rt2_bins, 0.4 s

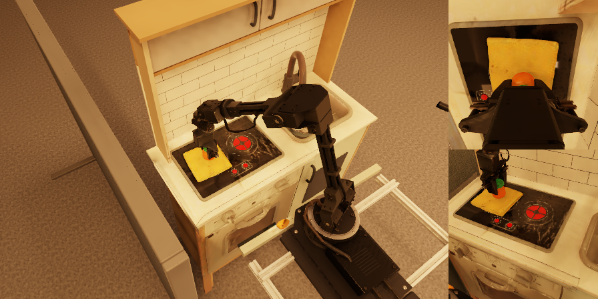R 335 129 108, 2 0 -100, 100 -1 2, 32. Camera -172 385 853, 52 -31 -79, -52 -86 0

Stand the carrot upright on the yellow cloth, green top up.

0 128 128 125 128 128 128 255
